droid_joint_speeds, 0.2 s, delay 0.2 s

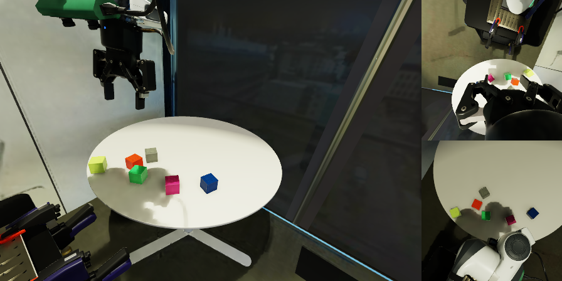R joints 1 -22 -5 -138 -2 111 -16, 400 -28 376, -11 2 -99, -26 97 5, 89. Camera 212 -416 509, 72 51 -47, 61 -78 9

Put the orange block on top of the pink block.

[0.09, 0.25, 0.15, 0.00, 0.05, 0.29, 0.29, 0.00]
